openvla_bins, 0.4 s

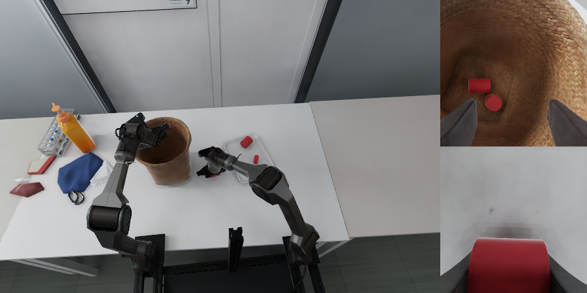R -29 123 1157, -6 37 93, 93 -32 18, 49. L -251 -28 974, 9 7 99, 82 -57 -3, 61. Camera 1057, -3 -56 -83

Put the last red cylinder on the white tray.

150 102 124 128 136 142 14 128 128 128 128 128 128 158
